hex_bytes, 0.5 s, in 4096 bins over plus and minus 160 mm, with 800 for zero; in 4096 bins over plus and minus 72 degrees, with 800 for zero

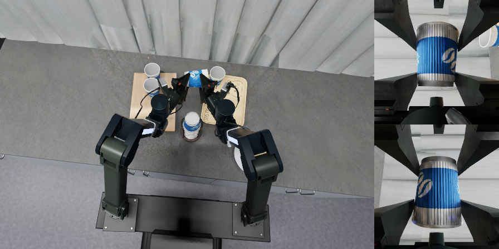R 65 747 447, -44 1 90, 0 -100 0, 71. L 13 746 453, 56 0 83, 1 100 0, 59. Camera 1002, 1 94 33, 100 -1 0

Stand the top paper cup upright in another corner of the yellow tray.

8007FB8018008008002B97FF8117FC7F28007F8000
